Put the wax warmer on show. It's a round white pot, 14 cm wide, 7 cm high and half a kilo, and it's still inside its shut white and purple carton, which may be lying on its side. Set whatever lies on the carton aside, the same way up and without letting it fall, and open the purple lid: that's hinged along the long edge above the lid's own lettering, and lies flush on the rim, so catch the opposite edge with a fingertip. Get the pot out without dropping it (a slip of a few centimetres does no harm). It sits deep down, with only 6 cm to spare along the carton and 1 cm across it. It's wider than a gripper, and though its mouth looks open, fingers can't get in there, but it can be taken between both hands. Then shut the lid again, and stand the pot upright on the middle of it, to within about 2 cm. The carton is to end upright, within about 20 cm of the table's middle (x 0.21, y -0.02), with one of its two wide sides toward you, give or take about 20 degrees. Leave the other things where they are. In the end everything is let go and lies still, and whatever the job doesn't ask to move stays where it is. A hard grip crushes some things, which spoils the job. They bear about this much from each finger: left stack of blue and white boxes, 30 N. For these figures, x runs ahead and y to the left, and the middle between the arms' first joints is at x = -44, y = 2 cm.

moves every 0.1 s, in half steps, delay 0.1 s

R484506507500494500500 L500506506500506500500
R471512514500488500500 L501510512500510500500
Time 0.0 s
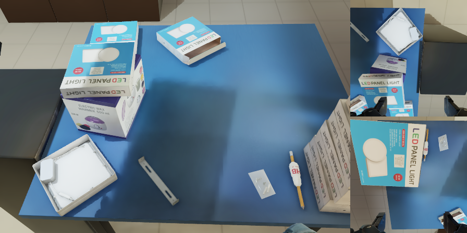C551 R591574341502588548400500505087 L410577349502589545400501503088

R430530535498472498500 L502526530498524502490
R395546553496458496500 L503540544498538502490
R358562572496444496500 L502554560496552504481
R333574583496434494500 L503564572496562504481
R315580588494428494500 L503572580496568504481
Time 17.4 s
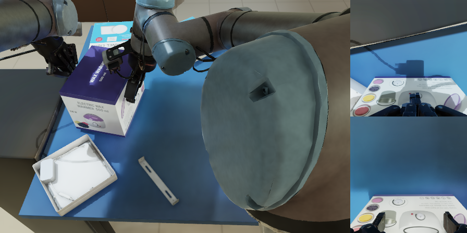C551 R462650394470595507477500403088 L421646402530595493523500597002

R494484498 L506490502
R494488498 L508494501
R494488498 L508496501
R494490498 L508496501
R494492498 L508496501
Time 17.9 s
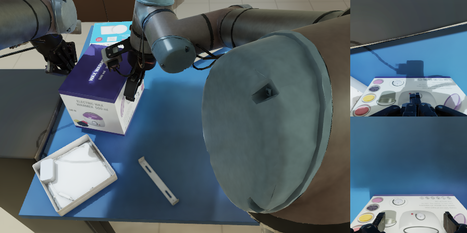C551 R462648394470595507477500403088 L421645402530595493523500597002

R494492498 L508496501
R494492498 L508496501
R507492489500510502500 L526496502500510500498
R523492478500518500500 L544496505500518500498
R557494456500538502500 L589496506500538500498
R586494436502554502500 L629498509500554500498
R596494430502560502500 L647502508500562498498
R598492429502562502500 L651502506500562498498
R578492443502550502500 L629502503498552498498
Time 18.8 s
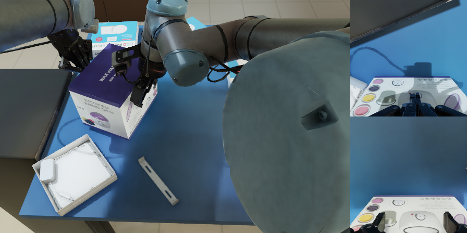C551 R472648387473595512458499409088 L433644403527595488542500591002

R559492456502540502500 L604502501498540498498
R538492471502526502500 L574502499498528498498
R523492482502518502500 L552502499498518498498
R511492491502510502500 L534502498500512498498
R504492496 L524502496500506498498
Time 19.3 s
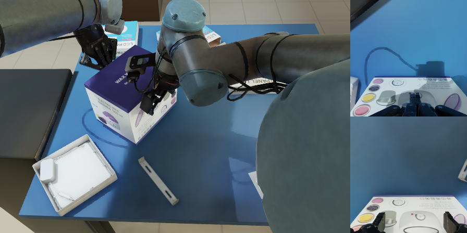C551 R481648380476595517441500419088 L447644404525595482559500581002

R500492500 L518502497
R496492502 L514500497
R496492502 L512502497
R494492502 L510500497
R494492502 L510500497
R494492502 L510500497
R508492493502506502500 L528500498498510500498
R519492485502514502500 L544500499498516500498
R548492465502534502500 L594500498498536500498
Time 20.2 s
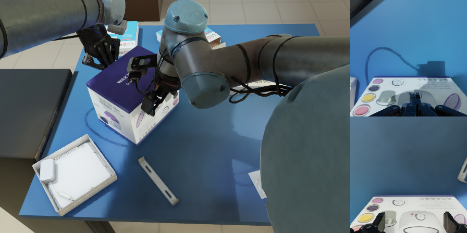C551 R482648379476595518438500421088 L449644404524595482561500579002

R573492447502550502500 L636502497498552498498
R594492434502566502500 L678502494498568498498
R607492427502576500500 L706502490498578498498
R611492424502582500500 L724502485498584498498
R613492426502586500500 L735502480498586500498
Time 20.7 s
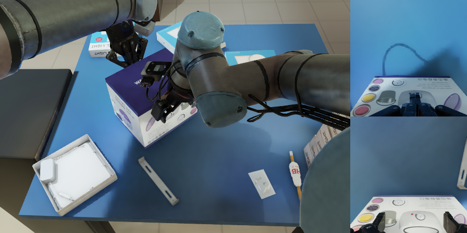C551 R494648371482596524420500440088 L468644404518595476580500560002

R610492433502584502500 L733502475498584500498
R604494439504582502500 L727502471498582500498
R585502452504566502500 L689512471498568498498
R566510466504554502500 L652520472498554498498
R543518479502534502500 L603528479498536498498
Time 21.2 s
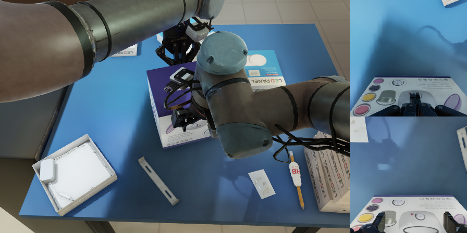C551 R511648360494595529402500481088 L502644401506595470598500520002

R525522490502522500500 L565532484498522500498
R514518497502512500500 L537528488498512500498
R506514502 L521522491498506500498
R502508504 L514516493
R500502504 L510510493
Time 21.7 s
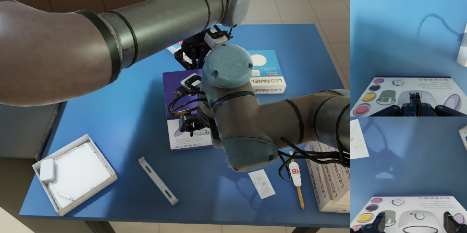C551 R514652358497595530401500490088 L509648400503595470599500511002

L508508493
L508506493
R498498504 L505506492
R498498504 L506506494
R498498504 L506506494
R498498504 L506506494
R500498500 L506504500
R500496496 L504504506
R499496490 L504494524
R501498484 L501482540
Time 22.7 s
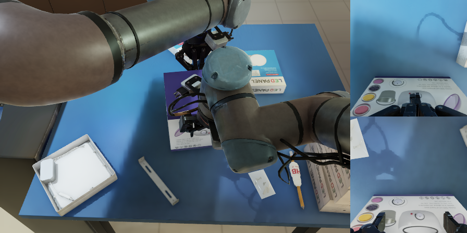C551 R514652359497595530400500490088 L510648400503595469599500511002

R502494472 L495440544
R503492462 L491402545
R504470464 L475396520502480502514
R502450466 L462404497504458504506
R502424472 L440430468506434506516
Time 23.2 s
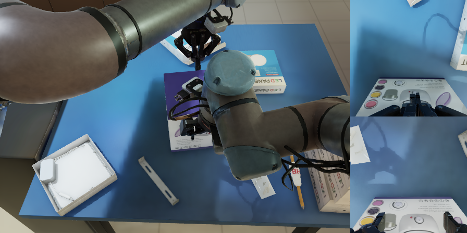C551 R514650355497595531400500490088 L509639406504595469599500512002

R500406474 L426448447507414508516
R501398480 L413472432507402508513
R501398482498500500500 L407482424507394510519
R499424488482500499492 L405490420509392509520
R500448494466500498492 L402492418509390509519
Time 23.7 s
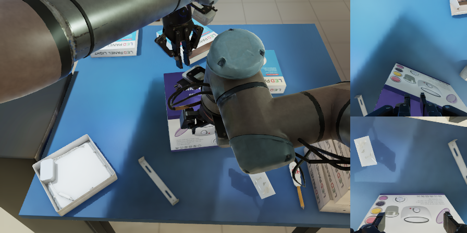C551 R515638351497595530400500490088 L498632398512596476585503553022

R498472498454500497486 L400494416509390509521
R500488502448500495486 L400494416509390509519
R500496502450500495488 L398494417509390509520
R500500502454500495490 L398496417509390509519
R500500502462500497493 L407496424509398507517
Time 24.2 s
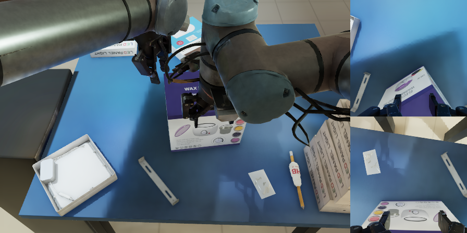C551 R515633351499600509400500490074 L483630386516598489542503591047

R500500502470500498494 L415496431507406508516
R500500502478500497500 L434498446506426506509
R498500502484500499500 L451498461504444504509
R498500500490500499500 L466498472504462502500
R498500500494500500500 L479500481502474502500
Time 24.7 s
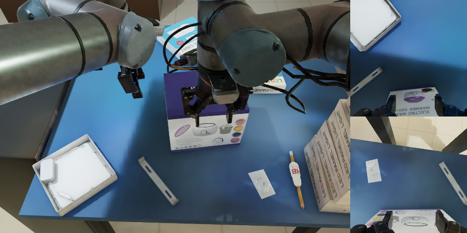C551 R515633352501600494400500490068 L471630376515599499499501600064

L487500489502484502500
L494500494500490500500
L498500496
hold
hold
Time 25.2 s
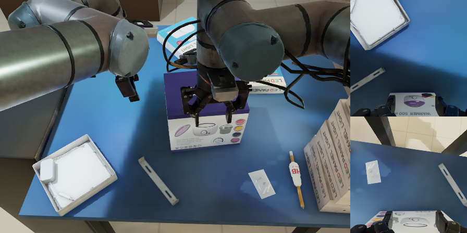C551 R514633352501600492400500490068 L469630374515599501490500599065

hold
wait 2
R500516504
R498532506
R499558510
R497578514
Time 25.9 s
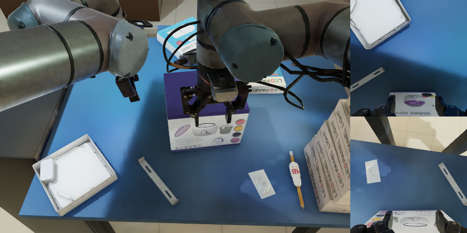C551 R514634352500600492400500490068 L469630374515599501489500599065

R497572522
R496560528
R496542530
R496526530
R498510526
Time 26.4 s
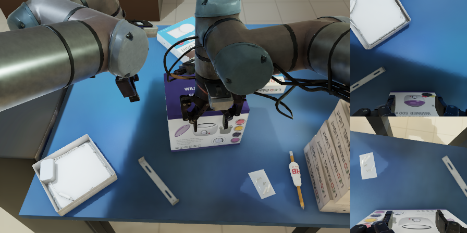C551 R514644355500600492400500490068 L469630374515599501489500599065

R497498522
R499486516
R499476512
R501470508
R501466508502500500500
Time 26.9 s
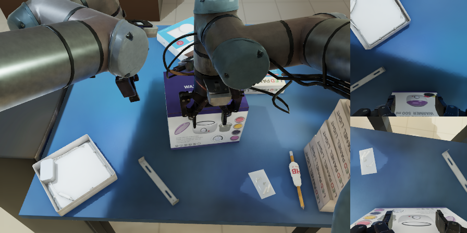C551 R513643358500600492400500490068 L469630374515599501489500599065

R501462510508500499500
R499458512516500501500
R499456514522500501500
R497456516526500502500
R497452516530500502500
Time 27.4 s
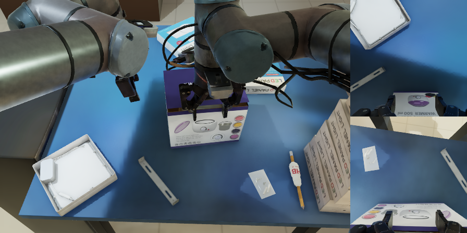C551 R513638360500600497400500490068 L469630374515599501489500599065

R497448520534500504500
R498440524540500503500
R498434528544500505500
R496424536542500503500
R495416544540500503500
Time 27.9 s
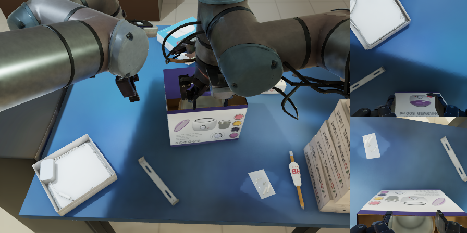C551 R513630364498599515400500490068 L469630374515599501489500599065

R492400565526500502500
R491388583514500501500
R488382619496500500500
R486382647478500497500
R485404667470500496500
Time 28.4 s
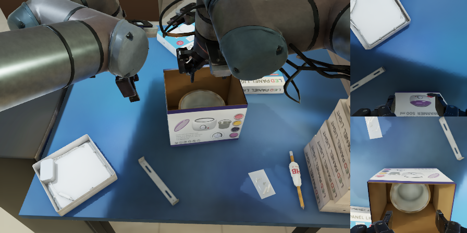C551 R512615374497596527400500490068 L469630374515599501489500599065

R482424680466500496500
R485454665472500498500
R486478649480500497500
R490494615488500499500
R492504587492500499500
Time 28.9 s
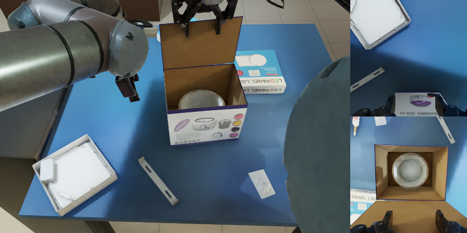C551 R509604399499599513400500490068 L469630374515599501489500599065

R494506559
R497506538
R497504522
R499504512
R500502506
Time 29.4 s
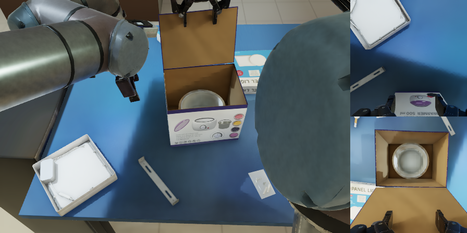C551 R509605408499599510400500490068 L469630374515599501489500599065

hold
hold
hold
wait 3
R507506487500486500500
R514510475500472500500
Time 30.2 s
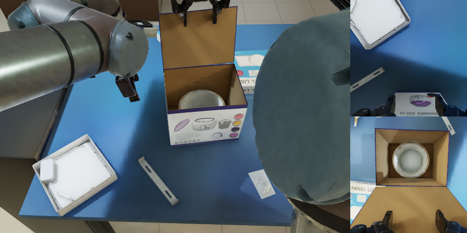C551 R509605409499600510401500490068 L469630374515599501489500599065

R529522454498446498500
R540528435498424496500
R549538423496406494500
R555544416496394494500
R557550418496390494500
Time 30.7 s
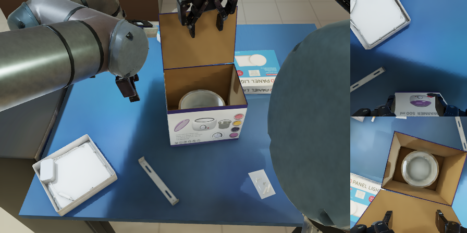C551 R513608402498600508408501462068 L469630374515599501489500599065

R555556424496386494500
R554562432496386494500 L516500505500502504500
R550566441496386494500 L535502508500502506500
R549572449496386494500 L577504519499502514500
R547576455496386494500 L612506527497500520500
